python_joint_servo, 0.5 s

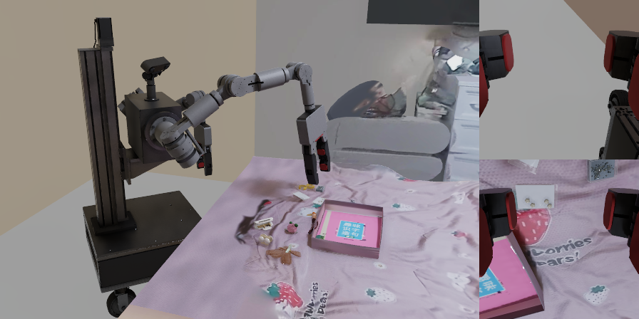R joints 32 93 -94 -23 3 -87 58, 662 -492 113, 20 -4 -98, 83 54 15, 106. L joints -127 -57 131 -118 -53 116 -57, 465 425 -160, 2 -1 -100, -3 -100 1, 106. Torso joints 183. Base. Head -52 38. Camera -403 -2050 859, 38 86 -34, 91 -41 0
right.servo_j([0.550, 1.628, -1.644, -0.405, 0.049, -1.522, 1.017])
right.gripper.move(0.106)
left.servo_j([-2.210, -0.998, 2.283, -2.053, -0.933, 2.032, -0.999])
left.gripper.move(0.106)
torso.move(0.183)
base.move(0.000, 0.000, 0.000)
head.move(-0.908, 0.662)

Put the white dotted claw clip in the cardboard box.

right.servo_j([0.709, 1.587, -1.671, -0.641, 0.028, -1.479, 1.088])
base.move(0.000, 0.000, 0.002)
head.move(-0.907, 0.662)
